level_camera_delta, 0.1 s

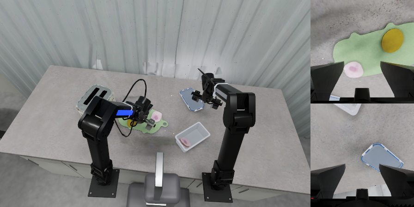R 305 849 584, 12 97 23, -88 0 47, 73. L -53 895 485, 12 95 29, -86 -5 51, 69. Camera 984, 2 82 57, 100 -2 0

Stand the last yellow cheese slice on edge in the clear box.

R500500500500500500501 L451498519514485490503
